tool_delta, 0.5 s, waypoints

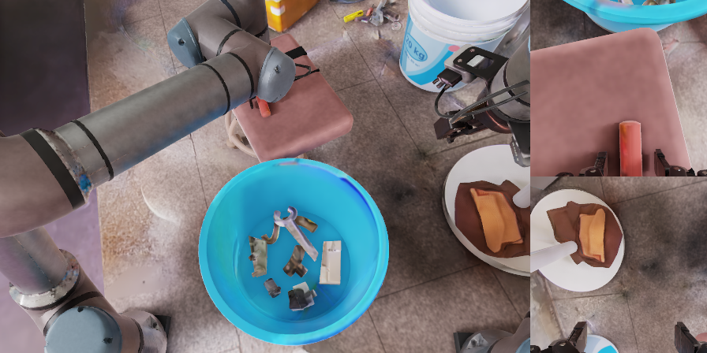R 296 524 338, 14 94 30, -98 16 -6, 87. L -84 676 562, 0 100 -1, -97 0 -23, 51. Camera 874, -10 88 46, 99 11 0

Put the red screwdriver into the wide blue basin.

L500500500500500500459
